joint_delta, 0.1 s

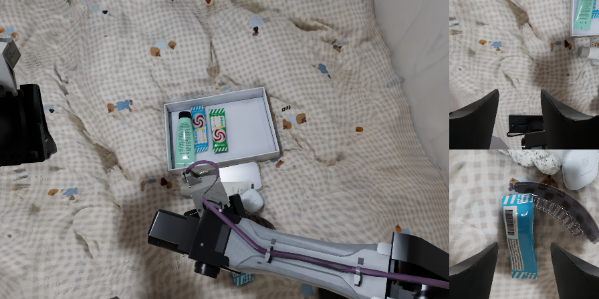R joints 69 103 75 -58 21 54, 148 26 95, 35 -8 -93, 21 -96 16, 59. L joints 11 86 113 -87 5 10, 280 304 341, 50 0 -87, -1 -100 -1, 47. Camera 67 27 810, 36 -2 -93, -9 -100 -2

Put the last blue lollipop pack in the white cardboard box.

R500507493503505510500 L502501504493501502499
